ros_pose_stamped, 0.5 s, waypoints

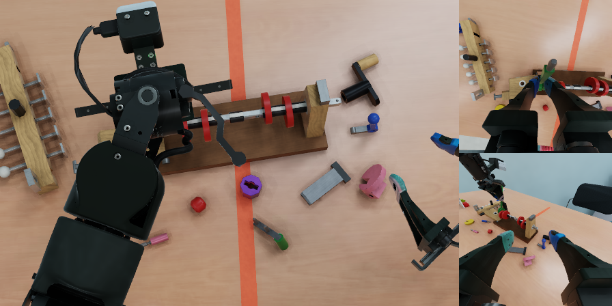R 253 -194 155, 78 61 -11, 62 -78 8, 58. L 364 91 119, 43 5 -90, 14 -99 1, 7. Camera 40 25 918, 30 -2 -95, -6 -100 0
right_pose: {position: {x: 0.2529, y: -0.1935, z: 0.1551}, orientation: {x: -0.696, y: -0.270, z: -0.637, w: 0.193}}
right_gripper: {position: 0.0578}
left_pose: {position: {x: 0.3645, y: 0.0912, z: 0.1194}, orientation: {x: -0.972, y: -0.067, z: -0.223, w: 0.012}}
left_gripper: {position: 0.0065}

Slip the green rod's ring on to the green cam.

right_pose: {position: {x: 0.2524, y: -0.1931, z: 0.1544}, orientation: {x: -0.696, y: -0.267, z: -0.638, w: 0.194}}
right_gripper: {position: 0.0590}
left_pose: {position: {x: 0.3641, y: 0.0852, z: 0.1194}, orientation: {x: -0.974, y: -0.066, z: -0.218, w: 0.012}}
left_gripper: {position: 0.0000}
